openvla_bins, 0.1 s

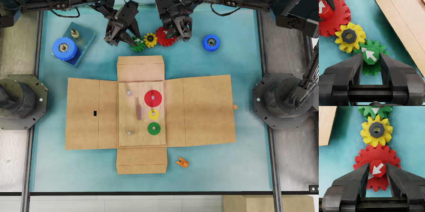R 29 -274 844, -47 29 83, -27 -95 18, 24. L -88 -244 835, 56 43 71, -48 86 -15, 24. Camera 823, 0 -18 -98

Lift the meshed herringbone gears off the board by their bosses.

129 128 128 128 128 128 0 128 128 128 128 128 128 0
